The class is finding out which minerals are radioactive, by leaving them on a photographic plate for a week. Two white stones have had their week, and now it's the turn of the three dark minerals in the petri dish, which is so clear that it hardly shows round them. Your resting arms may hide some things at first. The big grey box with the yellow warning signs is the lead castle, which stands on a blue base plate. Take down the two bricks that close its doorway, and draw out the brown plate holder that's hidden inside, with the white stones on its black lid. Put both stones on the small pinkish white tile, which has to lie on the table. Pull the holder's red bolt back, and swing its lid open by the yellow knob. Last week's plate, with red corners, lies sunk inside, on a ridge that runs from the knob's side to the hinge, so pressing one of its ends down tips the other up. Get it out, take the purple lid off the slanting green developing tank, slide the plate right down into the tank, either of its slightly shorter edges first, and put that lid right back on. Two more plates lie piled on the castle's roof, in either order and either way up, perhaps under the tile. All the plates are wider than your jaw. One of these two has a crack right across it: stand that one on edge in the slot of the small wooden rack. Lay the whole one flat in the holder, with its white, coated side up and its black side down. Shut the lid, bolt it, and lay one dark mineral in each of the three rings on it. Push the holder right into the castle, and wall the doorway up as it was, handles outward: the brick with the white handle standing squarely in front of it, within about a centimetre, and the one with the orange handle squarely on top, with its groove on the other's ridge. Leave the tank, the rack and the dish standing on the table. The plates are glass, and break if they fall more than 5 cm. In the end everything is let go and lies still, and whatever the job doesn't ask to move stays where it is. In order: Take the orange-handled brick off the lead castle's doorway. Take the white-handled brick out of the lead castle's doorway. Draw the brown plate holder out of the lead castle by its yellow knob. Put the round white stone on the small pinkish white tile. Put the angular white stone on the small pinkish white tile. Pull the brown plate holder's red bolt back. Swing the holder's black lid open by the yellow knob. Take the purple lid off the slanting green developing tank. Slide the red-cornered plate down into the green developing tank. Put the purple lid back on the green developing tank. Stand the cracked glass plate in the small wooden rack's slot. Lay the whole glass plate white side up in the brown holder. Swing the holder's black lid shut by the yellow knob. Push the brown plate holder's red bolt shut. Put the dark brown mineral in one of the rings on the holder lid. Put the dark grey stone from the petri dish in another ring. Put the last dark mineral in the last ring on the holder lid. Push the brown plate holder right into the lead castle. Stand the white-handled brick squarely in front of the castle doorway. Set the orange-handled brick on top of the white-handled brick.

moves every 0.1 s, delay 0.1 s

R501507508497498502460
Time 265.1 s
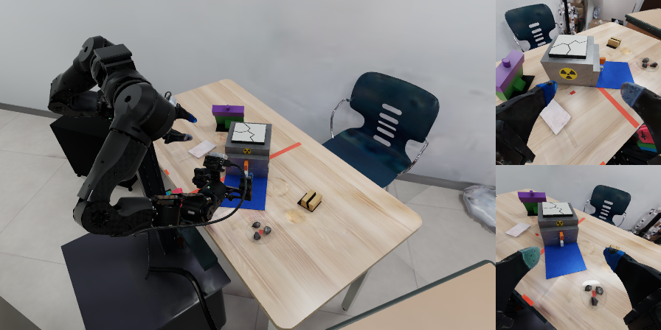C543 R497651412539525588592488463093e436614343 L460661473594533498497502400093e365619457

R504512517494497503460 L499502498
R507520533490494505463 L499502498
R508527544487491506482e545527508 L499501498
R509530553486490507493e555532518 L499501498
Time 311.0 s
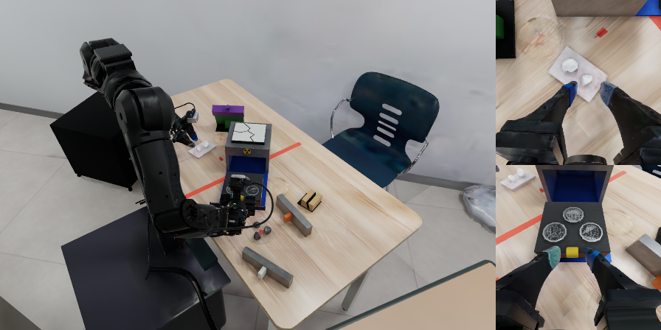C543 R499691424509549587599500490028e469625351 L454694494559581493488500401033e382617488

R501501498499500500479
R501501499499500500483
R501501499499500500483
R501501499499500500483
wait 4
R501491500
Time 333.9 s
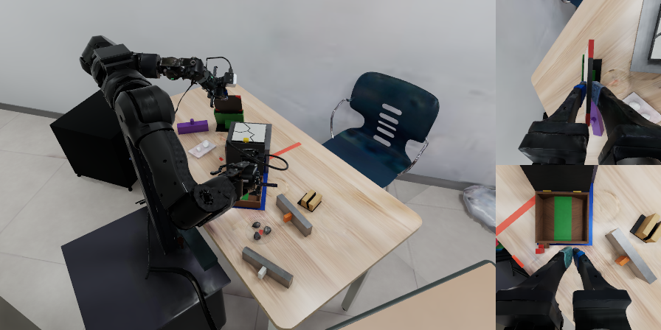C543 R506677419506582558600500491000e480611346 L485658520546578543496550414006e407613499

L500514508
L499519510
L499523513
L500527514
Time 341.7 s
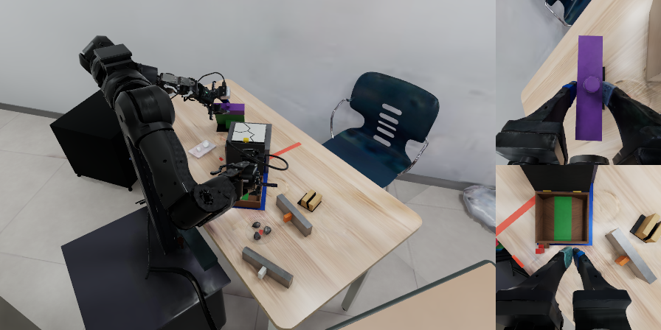C543 R506677419506582558600500491000e480611346 L487675528566566536498550413032e404619496

L501509505
L501509505
L500510504
L500507501
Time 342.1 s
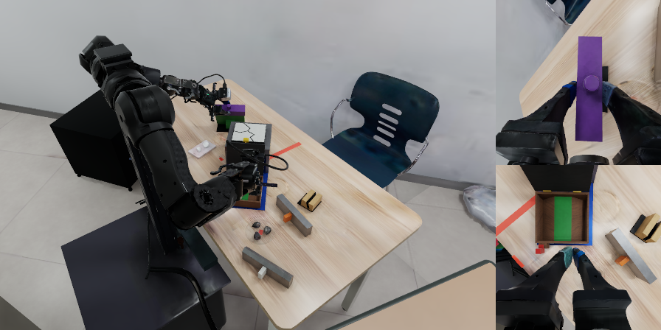C543 R506677419506582558600500491000e480611346 L487677530566565537498550414032e405620495

L500503499
L499502499
L499502499
L499502499
L499502499
L499502499
L499502499
L499502499
L500502499
hold
L500501500500500500519
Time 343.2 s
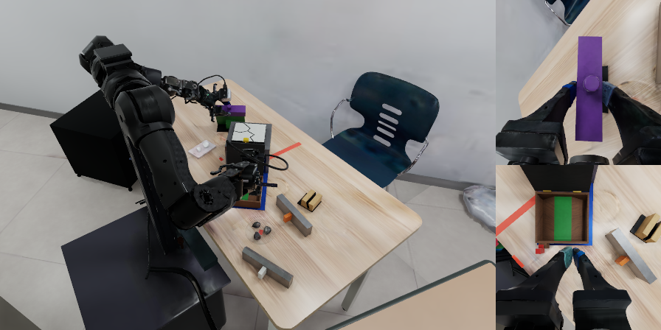C543 R506677419506582558600500491000e480611346 L487678530567565536498550414032e406620495

L500500500500500500519
L500500500500500500516
hold
hold
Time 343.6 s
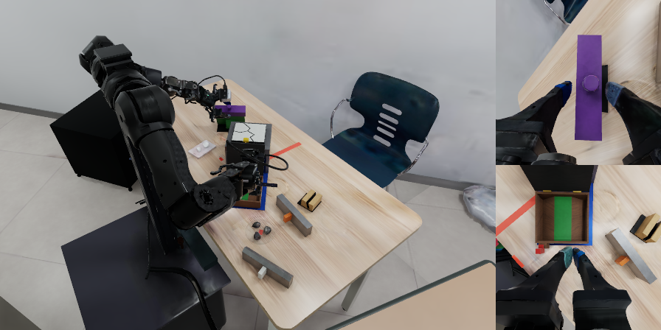C543 R506677419506582558600500491000e480611346 L487679530566565536498550414049e406620495

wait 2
L496491495
L493483491
L491474486499500499511
L491469483498499499511
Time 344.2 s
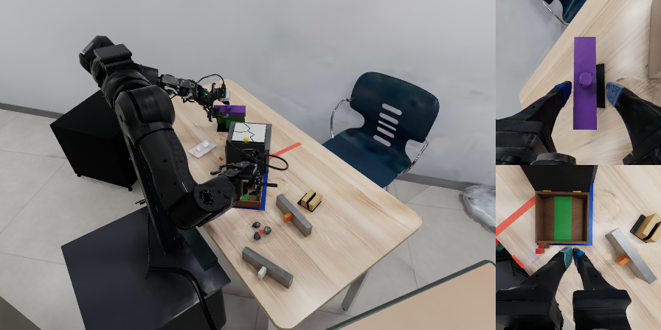C543 R506677419506582558600500491000e480611346 L485675527566566536496550414052e403618496

L502471476494500498506
L513476471490501498500
L529482464486503498500
L542484459483504497500
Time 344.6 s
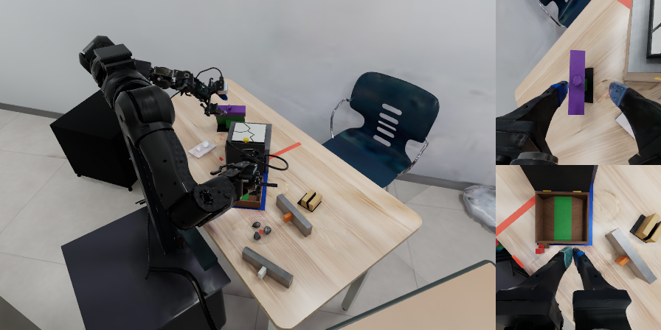C543 R506677419506582558600500491000e480611346 L486666518566570529497541409059e400616497

L551490458482505496500
L553496464483503497500
L552501466485502498500
L552502464487502498500
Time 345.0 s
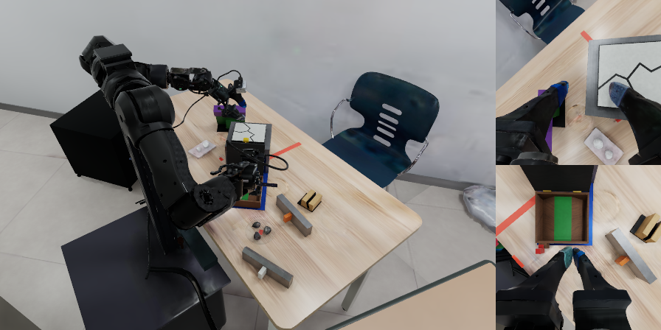C543 R506677419506582558600500491000e480611346 L506663500570571507493517402059e415621494

L545505466489502499500e544508477
L539507467491502500500e540505476
L527506478494500500500
L519503486496500500500
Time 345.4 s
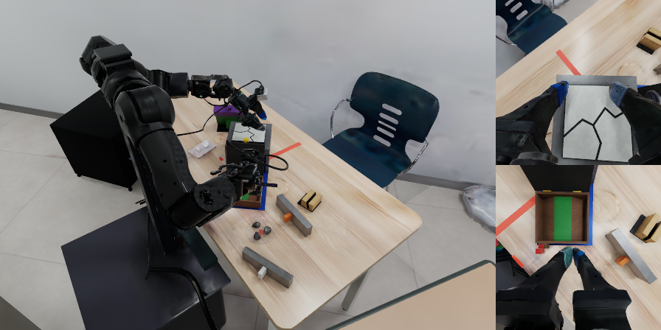C543 R506677419506582558600500491000e480611346 L525666484571570493489501401059e432624486

L509502495
L503501500
hold
hold
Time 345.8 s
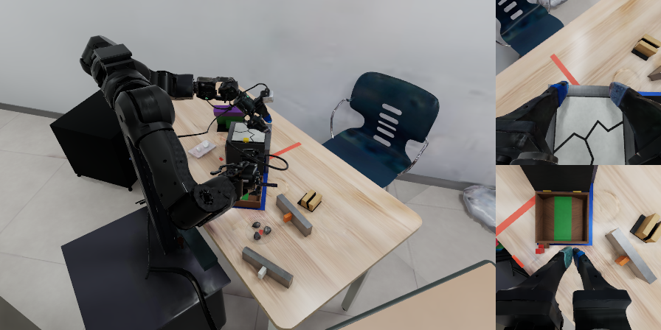C543 R506677419506582558600500491000e480611346 L527667483570571492489499401059e436623483

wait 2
L502506500
L503514500501500499500
L500517499501501501500
L496515499501501503500
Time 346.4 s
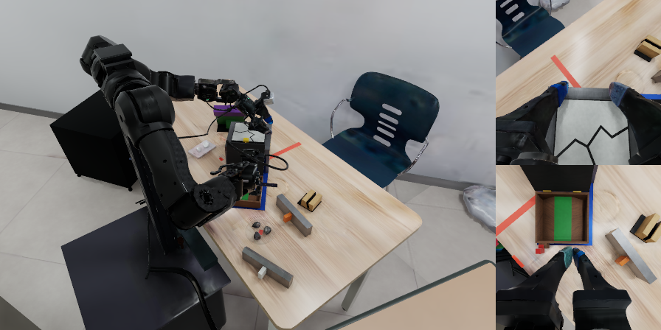C543 R506677419506582558600500491000e480611346 L528670483571570492489500401059e437623483

L489509501501500509500
L484504501502500514500
L481503502502500517500
L480504503502499517500
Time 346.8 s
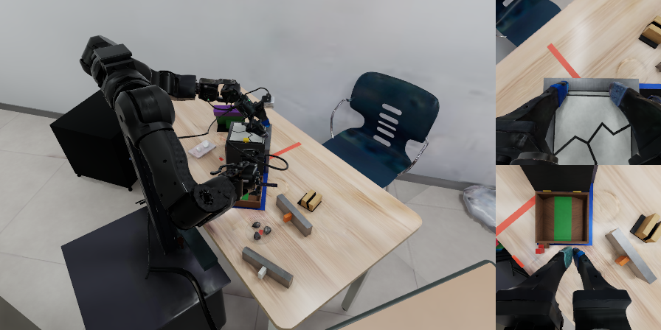C543 R506677419506582558600500491000e480611346 L523672483559581493487500401059e439622483

L480505504503499517500
L479506503503500518500
L478506503502500519500
L477505503502499519500
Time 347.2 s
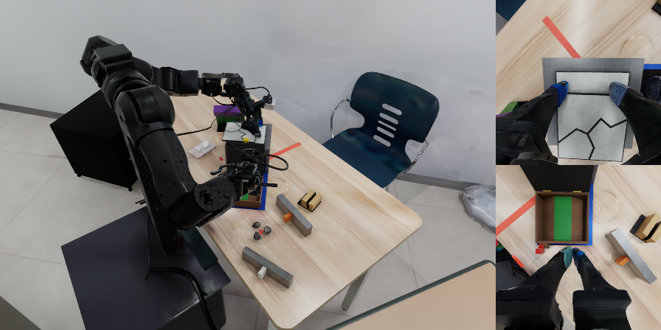C543 R506677419506582558600500491000e480611346 L516673485541591496488501401059e441620483

L480505503502499515500
L484505502501500512500
L489505502501500508500
L493505501501499504500
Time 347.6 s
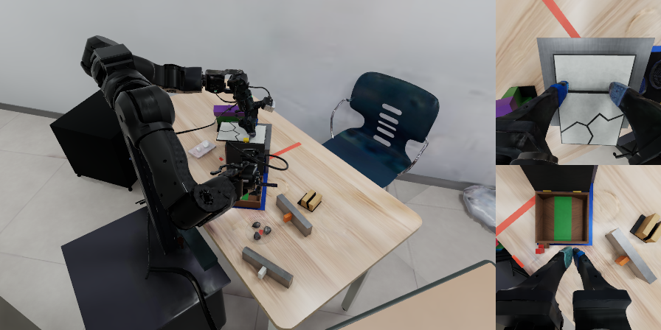C543 R506677419506582558600500491000e480611346 L511673485525597497488500401059e444617483

L498501500500499502500
L503498499500500500500
L506493499500500498500
L508489499499500496500
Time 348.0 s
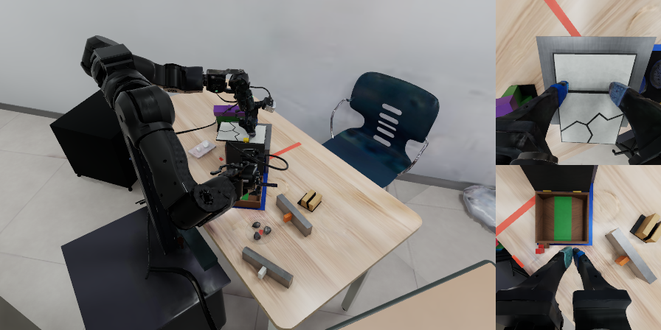C543 R506677419506582558600500491000e480611346 L511673485524597498489501401059e444616483

L507486500499500494500e495495509
L505484500499500493500e492496512
L500491503501500496500
L500497500
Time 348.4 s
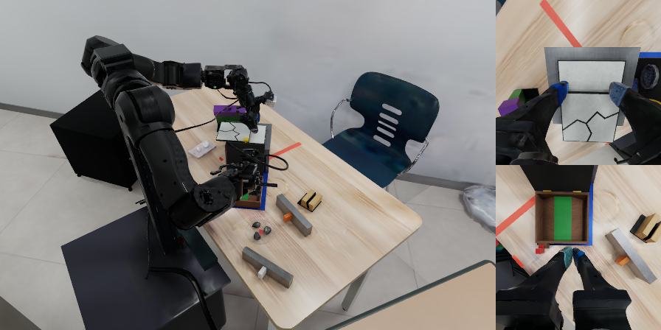C543 R506677419506582558600500491000e480611346 L514668485531595497488500401059e443615485

hold
hold
hold
L495499501503501498471
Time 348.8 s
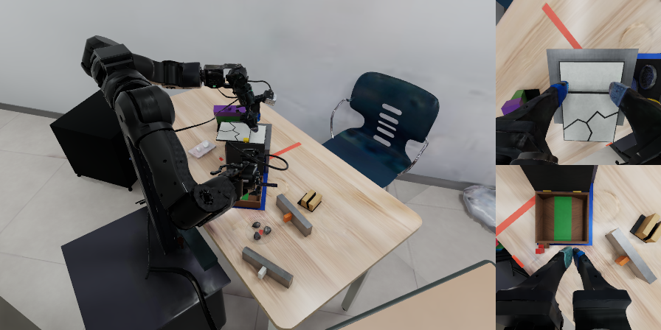C543 R506677419506582558600500491000e480611346 L514667485532595497488501401059e441616486

L491496502506503495471
L483494502510507491482
L478492502514510488500
L472492501517513486500
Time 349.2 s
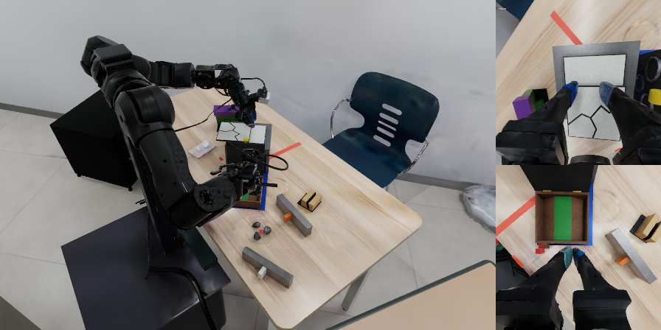C543 R506677419506582558600500491000e480611346 L509664487544590507482517403031e431618491

L470491499518514485500
L468493498517515485500
L468494497517515485500
L467497498517515485500
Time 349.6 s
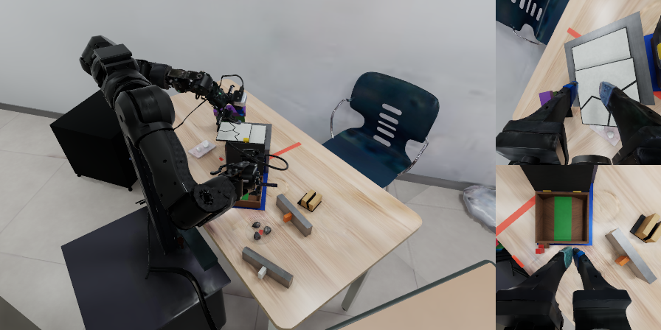C543 R506677419506582558600500491000e480611346 L499660488563575518472544415031e415618496

L466499497517515486500
L465503498517514486500
L465505496516514486500
L466510497516514487500e465492492
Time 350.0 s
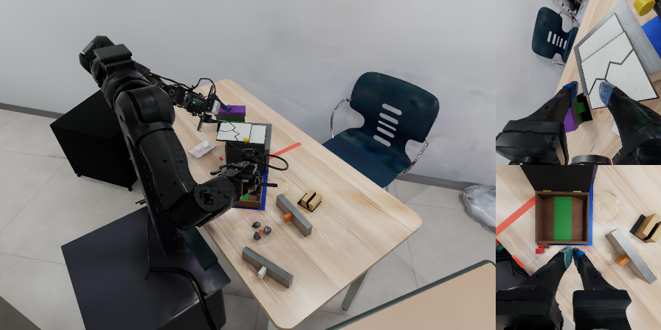C543 R506677419506582558600500491000e480611346 L487658488583552520471572437031e397614497

L469512497516514486500e471497489
L472517500517512486500
L475520502518512487500
L483522502518513487500
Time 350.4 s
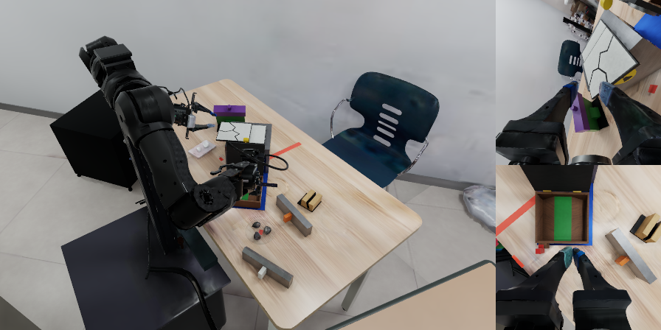C543 R506677419506582558600500491000e480611346 L475661487597523510482593467031e387615492

L489524501518514487500e497529477
L496523502517512489500e493540461
L498523507514507490500
L498518507510504493500
